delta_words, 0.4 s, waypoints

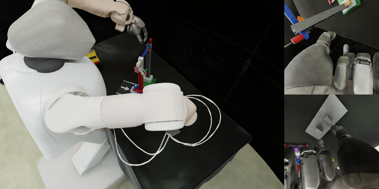R 125 868 514, 23 97 11, 46 0 -89, 40, tips -48 -73 200, -45 -120 199, -22 -78 97, -3 -80 91, 16 -85 80. L -4 710 950, 23 87 -44, 32 36 88, 40, tips -46 73 197, -45 122 198, -25 78 97, -3 80 93, 15 86 83. Camera 950, -1 79 61, 100 1 0

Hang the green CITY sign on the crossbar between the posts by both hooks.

R right 4 down 17 away 3 tipaway 0 open 38t492517501i491477501 L right 0 tipaway 0 open 2t500501500i500499500m500500500
